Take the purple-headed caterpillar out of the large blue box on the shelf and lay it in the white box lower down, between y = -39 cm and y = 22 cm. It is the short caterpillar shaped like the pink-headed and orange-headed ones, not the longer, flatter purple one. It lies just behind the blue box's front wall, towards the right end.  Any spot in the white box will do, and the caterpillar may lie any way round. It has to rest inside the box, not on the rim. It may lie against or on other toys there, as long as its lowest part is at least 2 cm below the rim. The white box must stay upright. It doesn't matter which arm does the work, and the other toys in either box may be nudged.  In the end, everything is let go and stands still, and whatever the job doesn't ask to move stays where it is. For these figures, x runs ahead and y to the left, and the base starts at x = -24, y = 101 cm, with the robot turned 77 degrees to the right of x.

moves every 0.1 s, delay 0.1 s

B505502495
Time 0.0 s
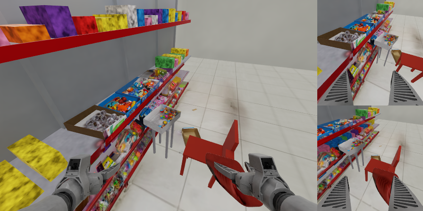C536 R575634325502564577600498499119e554585183 L439635327501565576600499500119e433582182 E500536

B509504492
B514506490
B517507488
B519509488
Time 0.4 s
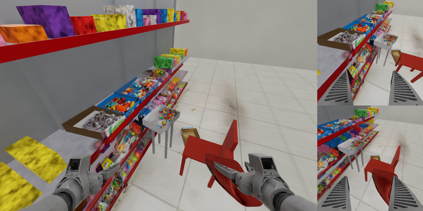C536 R575634325502564577600498499119e554585183 L439635327501565576600499500119e433582182 E500536

B520509488
B520509488
B520509488
B520509488
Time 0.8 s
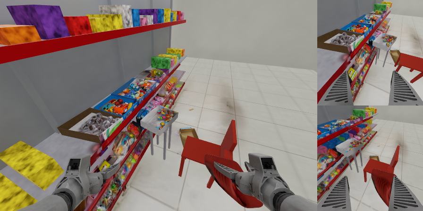C536 R575634325502564577600498499119e554586183 L439635327501565576600499500119e433582182 E500536

B520509488
B520510488
B520510487
B520510488
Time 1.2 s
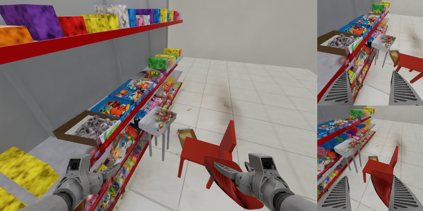C536 R575634325502564577600498499119e554586183 L439635327501565576600499500119e433582182 E500536

B520509487
B520509487
B520509487
B520509488
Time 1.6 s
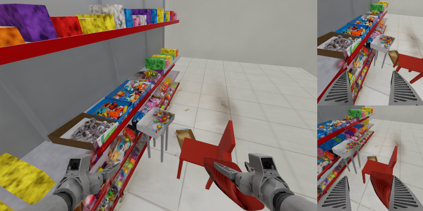C536 R575634325502564577600498499119e554586183 L439635327501565576600499500119e433582182 E500536

B520510488
B520510488
B521510488
B521510488
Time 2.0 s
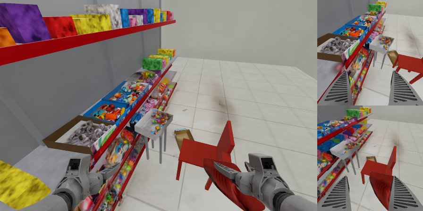C536 R575634325502564577600498499119e554586183 L439635327501565576600499500119e433582182 E500536

B521509488
B520509488
B520509488
B520509487
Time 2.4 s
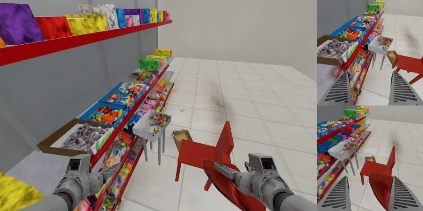C536 R575634325502564577600498499119e554586183 L439635327501565576600499500119e433582182 E500536

B520510488
B520510488
B520510488
B520510487
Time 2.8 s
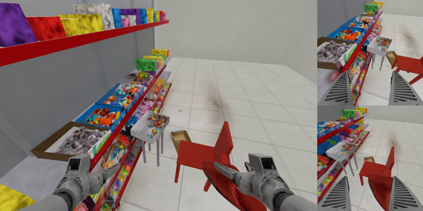C536 R575634325502564577600498499119e554586183 L439635327501565576600499500119e433582182 E500536

B520509488
B520509488
B520509488
B520509488
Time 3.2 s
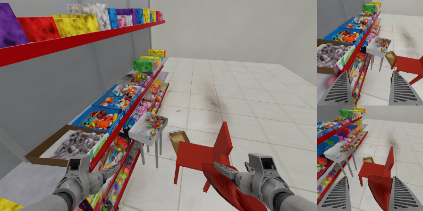C536 R575634325502564577600498499119e554586183 L439635327501565576600499500119e433582182 E500536

B520510488
B520510487
B520510487
B520510487
